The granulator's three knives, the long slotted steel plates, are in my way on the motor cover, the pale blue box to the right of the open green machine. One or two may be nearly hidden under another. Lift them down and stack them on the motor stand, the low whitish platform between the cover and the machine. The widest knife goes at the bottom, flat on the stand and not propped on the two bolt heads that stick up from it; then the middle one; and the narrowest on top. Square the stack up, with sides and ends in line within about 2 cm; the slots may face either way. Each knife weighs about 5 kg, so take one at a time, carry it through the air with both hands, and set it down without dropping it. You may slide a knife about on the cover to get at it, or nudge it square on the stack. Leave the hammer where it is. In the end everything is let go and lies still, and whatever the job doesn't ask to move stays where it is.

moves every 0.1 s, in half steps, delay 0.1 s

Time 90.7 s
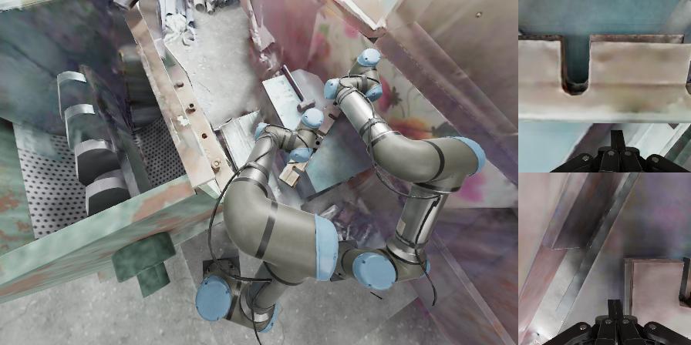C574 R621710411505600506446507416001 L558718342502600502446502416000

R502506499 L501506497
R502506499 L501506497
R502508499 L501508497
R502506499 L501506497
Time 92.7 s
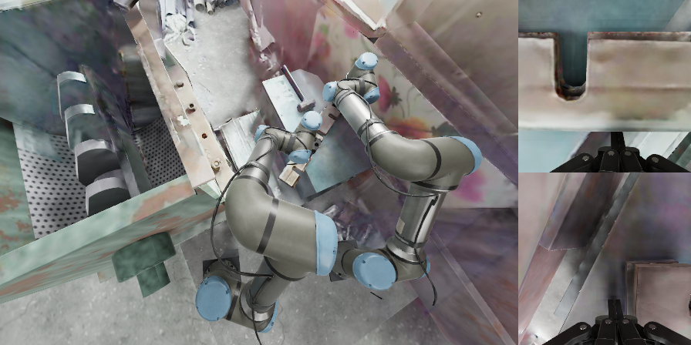C574 R622714411505600505446507416001 L559722342501600502446502416000

L500502500
L500502500
hold
L500500500
L500500500
R499500498502500499500 L503500496502500499500
R499500494 L506498494
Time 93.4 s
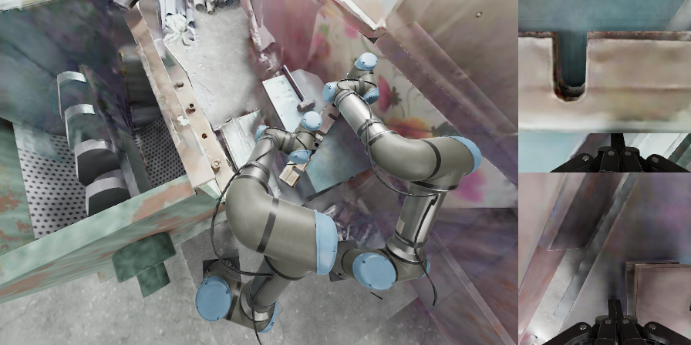C574 R622714411505600505446507416001 L559722342501600502446502416000

R498500492 L508498493
R495496491 L509494495
R494498490499498498500 L507494492
R493500488 L507496487
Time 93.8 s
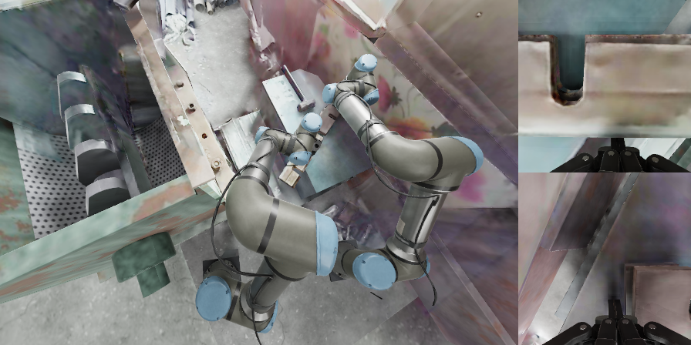C574 R622714410506600507446509416001 L559723341501600502446502416000

R492502486 L507496484
R491502484 L506496483501498497500
R492502482498496501500 L506496478
R491502480 L507496476
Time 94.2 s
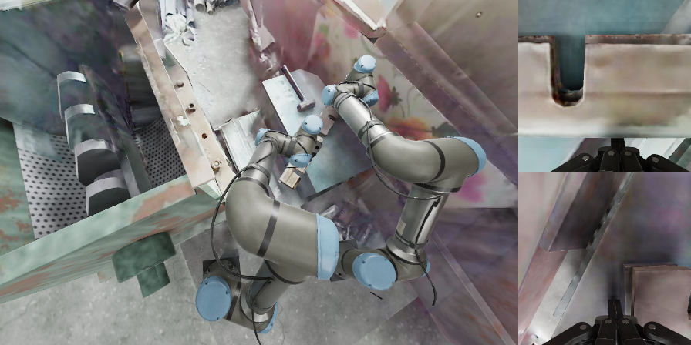C574 R621714409507600507447509416001 L559723339502600502447503415000

R490502478 L508496473499498498500
R489502476498496501500 L507498471
R490502474 L508498470499496498500
R490502474498494501500 L508498470
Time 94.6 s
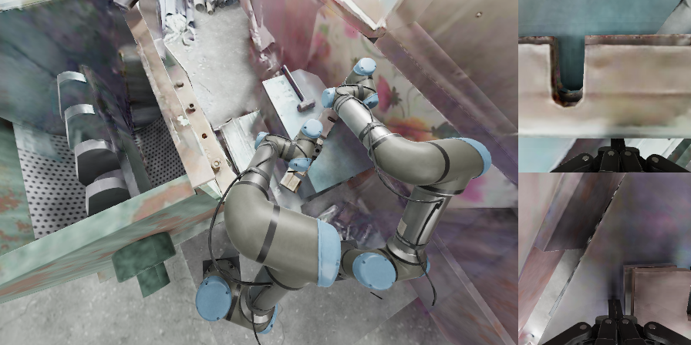C574 R620714405506600507449509415001 L560723335502600502448503414000

R490502474 L507496468500496500500
R500500500500500500500 L500500500
R500500500 L500500500
R507500528 L498500517
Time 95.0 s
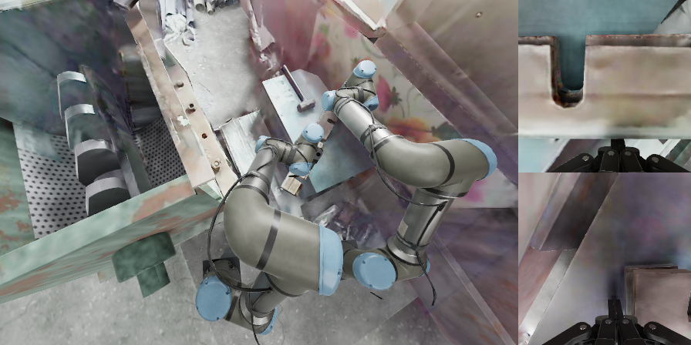C574 R620715404506600506450509414001 L560723333502600502450503413000

R505496518
R504500507 L500494509
hold
hold
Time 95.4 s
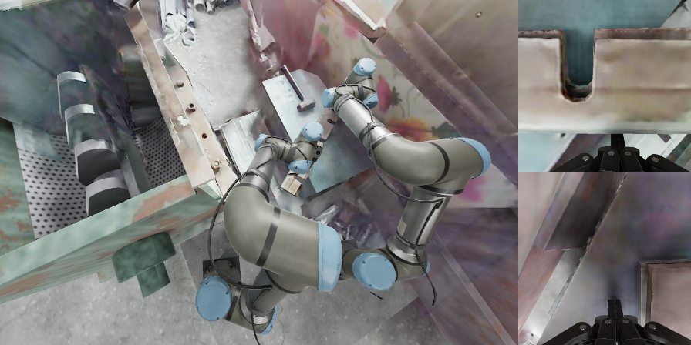C574 R621715406506600507449509414001 L560723333502600502450503413000

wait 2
R498500497 L502498499
R496502493 L501498497
R495504491498498501500 L503498496
R494500494 L503498494
R494500494 L503498494
R495500491 L503498494
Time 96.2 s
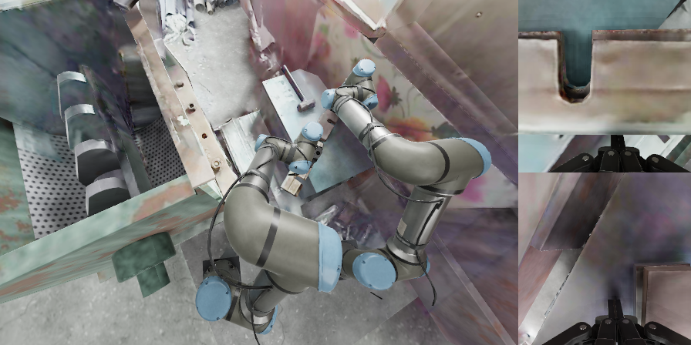C574 R620716405506600506450508414001 L560723332502600501450502413000

R493500492 L504498495
R493500492 L504498495
R493500495500498500500 L503498494
R493500492 L502498495
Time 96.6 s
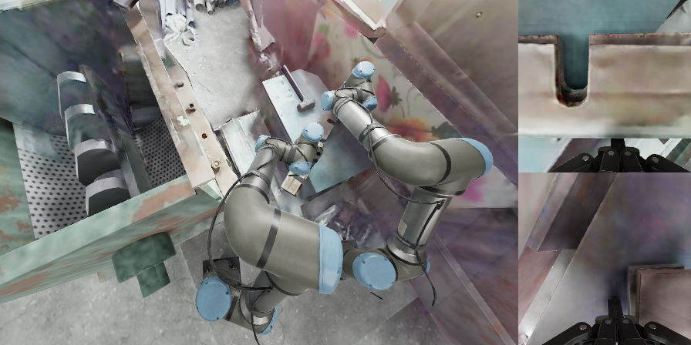C574 R620717403506600506450508414001 L560723331502600501450502413000

R493500492 L503498494
R492500491 L503498494
R492500491 L504498491
R491500489498498501500 L505498488
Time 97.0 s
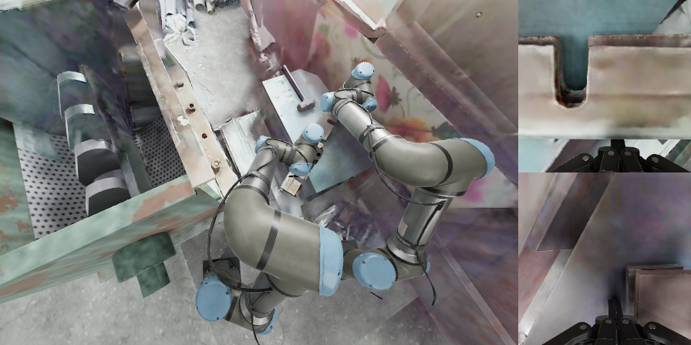C574 R619717402506600506451508413001 L560723330502600502450502413000

R492502486 L506500485500498500500
R492502486 L505500484
R491502484498496501500 L505502481
R490502483 L506500478499498498500
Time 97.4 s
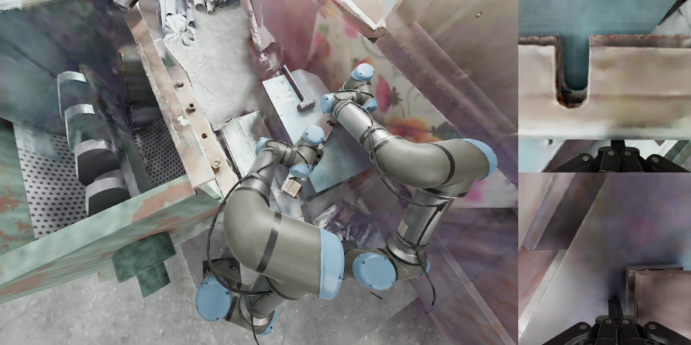C574 R619717400506600506451508413001 L560723328502600502451502413000

R489502481 L507500476
R489500481500498500500 L507500476
R491500480 L507500476502498499500
R491500480500496500500 L507500476
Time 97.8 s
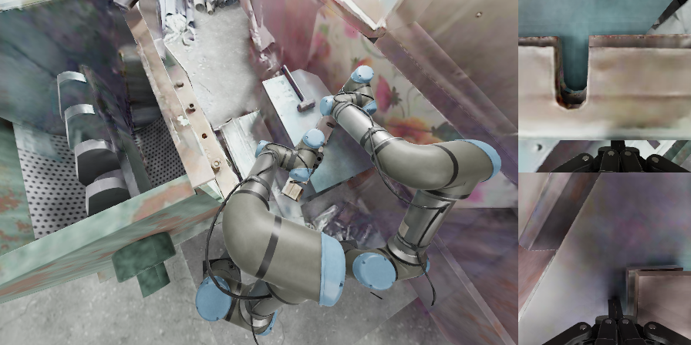C574 R618717397506600505453507412001 L560724324502600501452502412000

R492502482 L507498476500496500500
R490504483 L505500476
R492502482498496501500 L505500476
R491502480 L507502476500498500500
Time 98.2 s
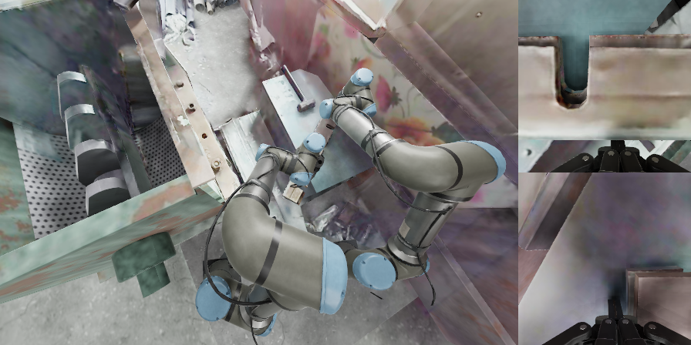C574 R617717395505600506454508412001 L561724320502600501454502411000

R491502480 L507500476
R490502478499498498500 L507500476501496497500
R490500478 L505500476
R491500480500496500500 L505500476
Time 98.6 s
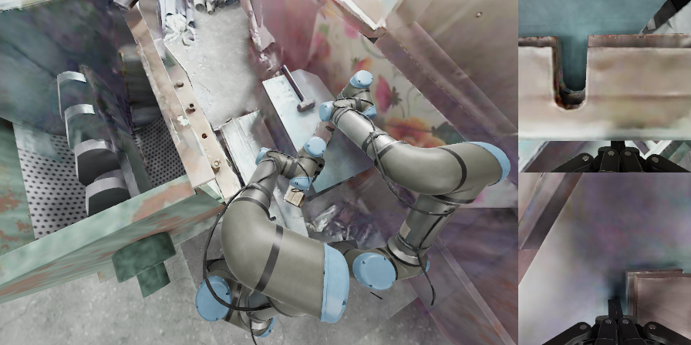C574 R616717391506600505456508411001 L561724316503600501456502410000

R491500480 L506500478500498500500
R490500483 L507500476
R491500480498498501500 L507502476
R490500483498496501500 L505500476500498500500
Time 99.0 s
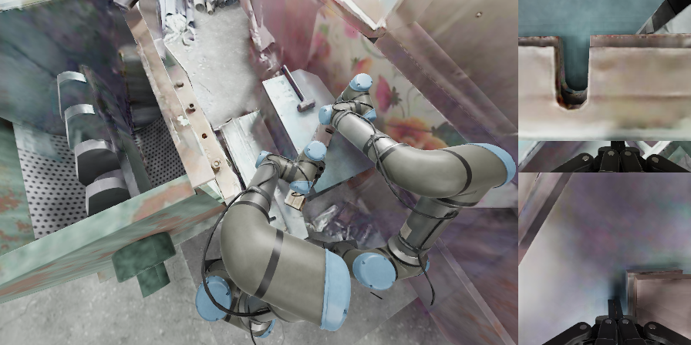C574 R615718388506600506457507410001 L562724313503600501457502410000

R492498486 L505500484
R493500488 L506498485
R493502488 L506500485
R493504488500498500500 L505500484
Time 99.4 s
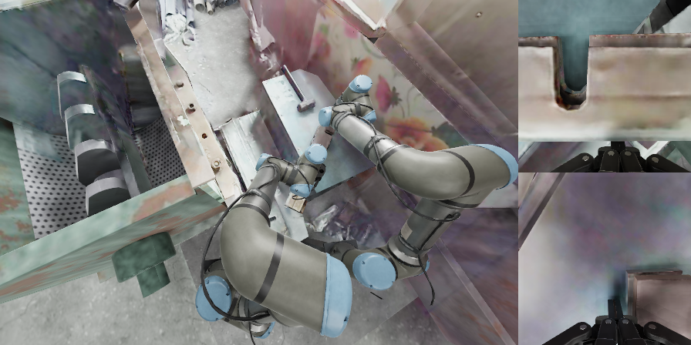C574 R614718386505600505458507409001 L562724309502600501458502409000

R493502488 L506500485499498498500
R493502488 L506500485
R495502487 L506502485
R494502490500498500500 L505502488
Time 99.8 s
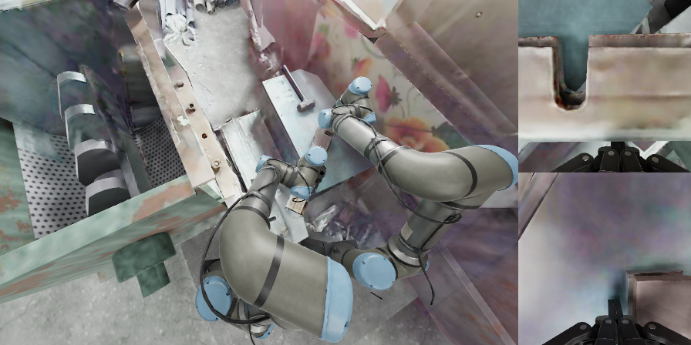C574 R614718384505600506459507409001 L562725307503600501459502409000

R495500491 L504500491
R495500491 L504500491502498499500
R495500491 L504498491
R495500491 L504500491
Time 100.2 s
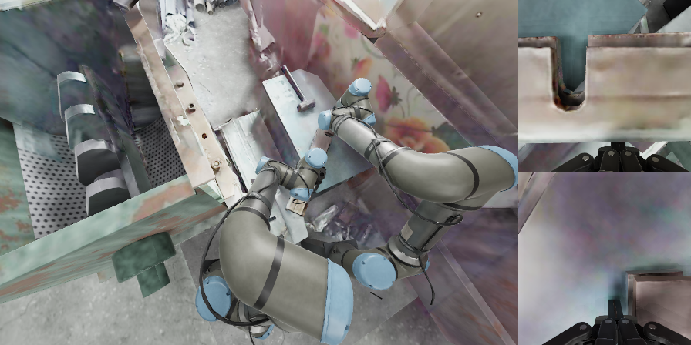C574 R613718383505600506460508409001 L562725306503600501460502408000

R495500491497498499500 L505498493
R496502493 L505500493
R496502493 L505500493
R494502494 L503500494
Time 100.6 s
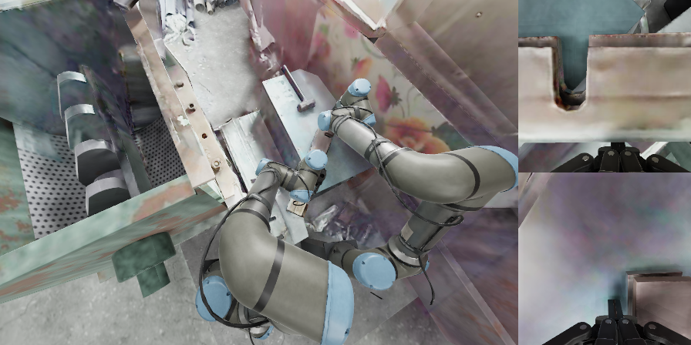C574 R613718382506600505460507408001 L562725305503600501460502408000

R494502494 L504500491
R495500491 L504500491
R495500491 L505500493
R495500491 L505500493
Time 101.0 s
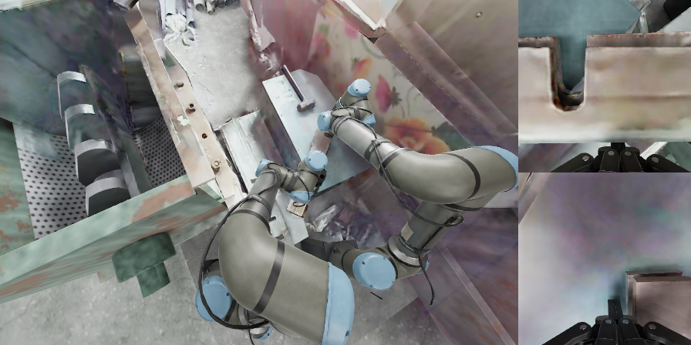C574 R613718382506600505460507408001 L562725304503600501460502408000

R494500494 L503498494500498500500
R496502493500498500500 L505498493
R496502493 L505498493
R497500495 L503500494
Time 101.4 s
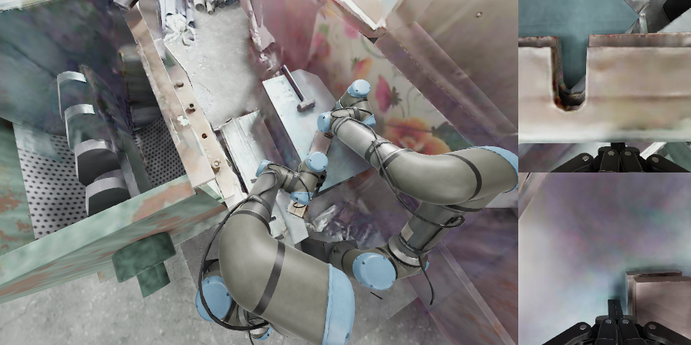C574 R613718381506600505461507408001 L562725303503600501461502408000

R497500495 L504500495
R497500495 L503500498
R498500497 L503500498
R496500497
R500500500 L500500500
hold
R501500502
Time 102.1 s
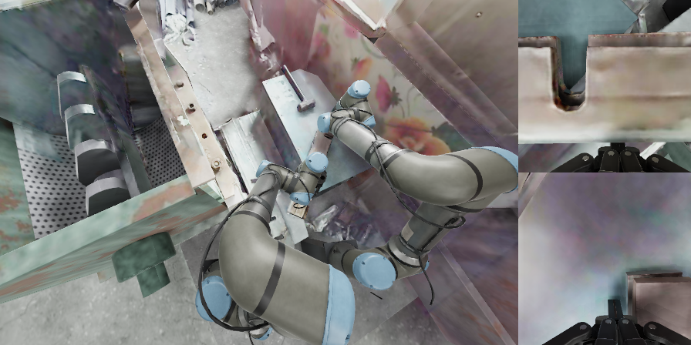C574 R613718381506600505461507408001 L562725303503600501461502408000

hold
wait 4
R498488501 L497494502
R498478501 L494490501
R496456500 L487482501
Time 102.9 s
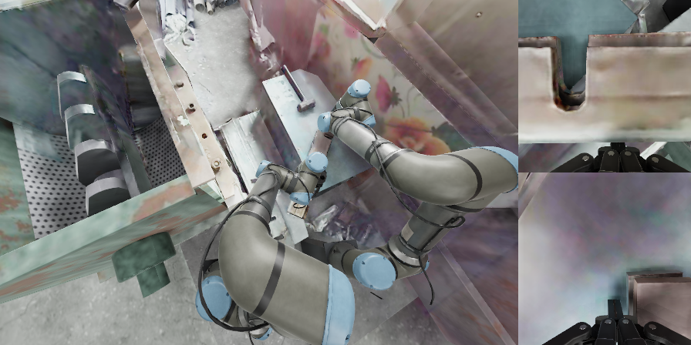C574 R613718381506600505461507408001 L562725303503600501460502408000

R494442501 L482478501
R472450500 L473480476495498503500
R455470498503498501500 L469488453489496504500
R439490497503496501540 L468496431485496506500
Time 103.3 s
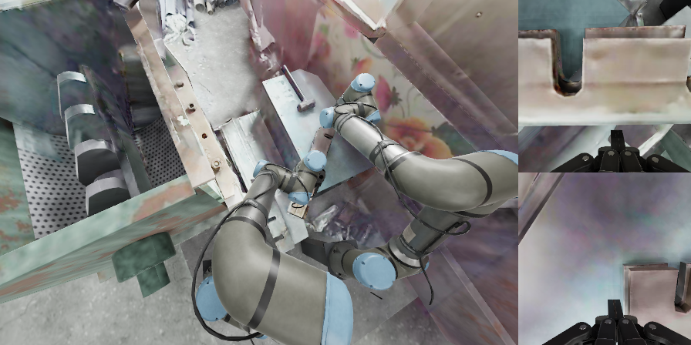C574 R609710380506600505461507408001 L558722299502600498461499408000

R439496497502496499540 L469500432485496506500
R439504497500498500540 L472502429483496507500
R438510496500498500540 L473502431483496507500
R458526498500498500540 L483502450489498504500
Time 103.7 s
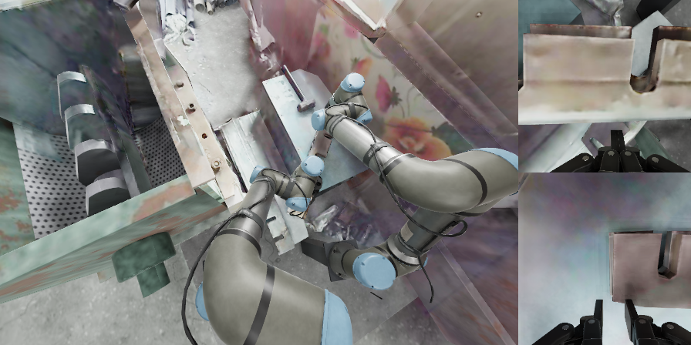C574 R600710380506600506463507407032 L553722288499599490463490407000

R473540501500498500540 L493504467
R494544501500500500537 L504504486
R496536500500500500525 L505504493
R499518498500500500513 L504502500
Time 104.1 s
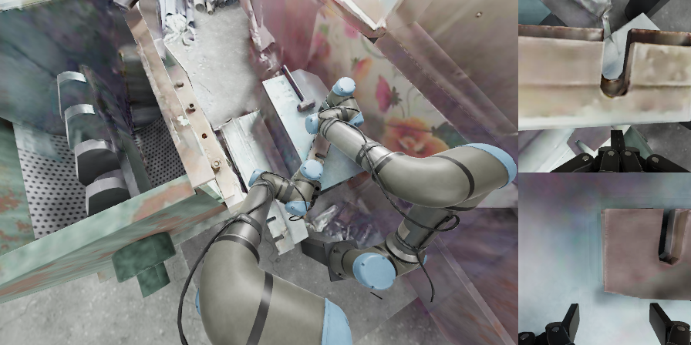C574 R595717380505600506464507407087 L552722282497599486464486408000

R502508499 L504502500
R505500497 L506502499
R510500497 L510502497
R509500495 L510502497
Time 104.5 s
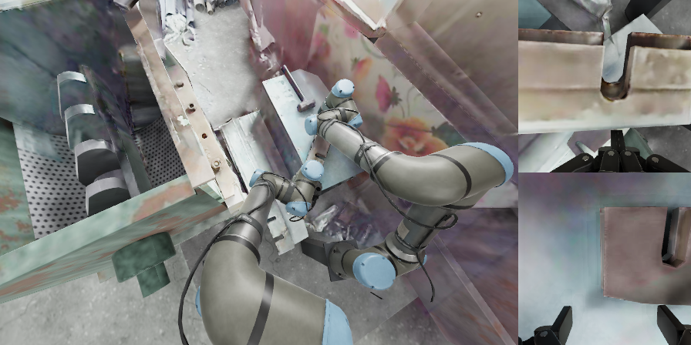C574 R596718380506600505464507407088 L553722282498599486464486408000

R510496497 L509502495
R509496495 L510500497
R511496496 L513500495
R513496495 L518502495
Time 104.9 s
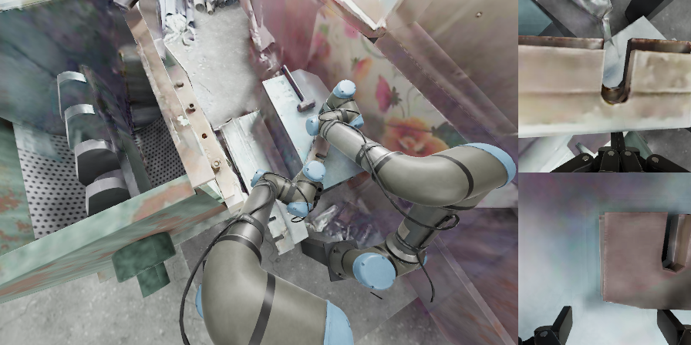C574 R597718379505600505464507407088 L555722282497599487464486408000

R516496496 L518502492
R519496494 L522502490
R521496493 L522500490
R523496492 L526502490
